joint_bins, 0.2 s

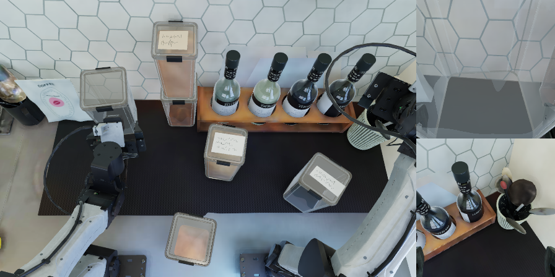R joints -30 84 120 -76 0 0, 297 -401 423, 66 -38 -64, -50 -87 0, 98. L joints -13 65 23 23 -18 -6, 356 205 170, 95 11 -31, 11 -99 0, 91. Camera 5 -6 881, 41 -4 -91, -1 -100 4

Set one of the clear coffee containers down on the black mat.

128 128 128 128 128 128 255 132 159 131 154 131 129 179
